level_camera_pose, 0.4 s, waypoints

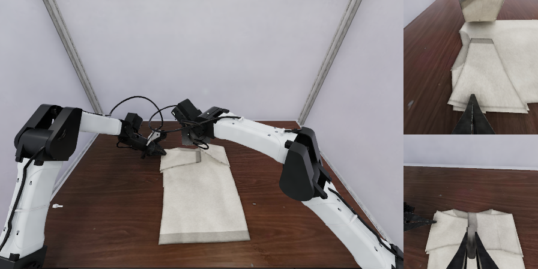R -31 451 529, -12 72 68, 99 5 12, 11. L -171 555 542, 78 62 7, 10 0 -100, 0. Camera 575, 0 63 77, 100 0 0
R492613382488572568599505512011 L457639385578562507510500400000

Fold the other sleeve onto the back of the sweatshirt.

R490608384484569571599510513000
